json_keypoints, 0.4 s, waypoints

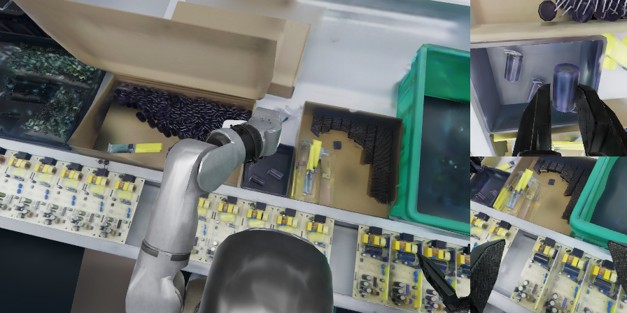R 161 -275 249, 72 34 -61, 38 -92 -6, 82. L 341 45 85, 12 0 -99, 99 -3 12, 17. Camera 50 34 766, 36 9 -93, 22 -98 -1
{"right": {"points": [74.7, -315.7, 321.7, 141.9, -228.3, 252.1, 180.7, -322.6, 246.0]}, "left": {"points": [326.2, 44.7, 204.4, 359.2, 44.3, 87.6, 322.5, 45.6, 83.1]}}

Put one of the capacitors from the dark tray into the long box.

{"right": {"points": [74.7, -315.7, 321.8, 141.9, -228.3, 252.1, 180.7, -322.7, 246.1]}, "left": {"points": [327.0, 43.6, 208.1, 351.0, 42.5, 90.1, 331.1, 43.0, 87.7]}}
